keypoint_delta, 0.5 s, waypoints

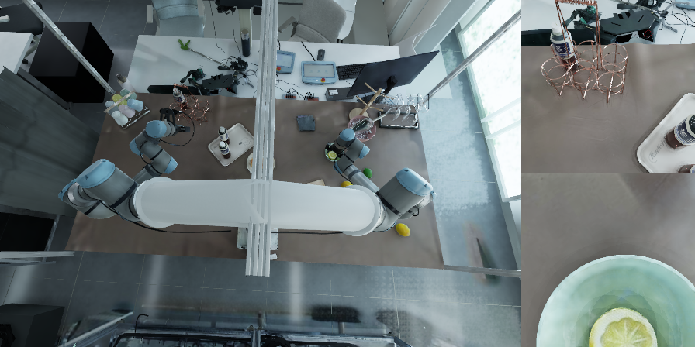R 519 1537 643, 0 100 0, 80 0 -60, 67. L -450 1197 659, 2 87 50, 100 0 -5, 88. Camera 1583, 1 95 31, 100 -1 0

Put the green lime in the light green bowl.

R533429475482499496520499503 L500500500495500500504500500
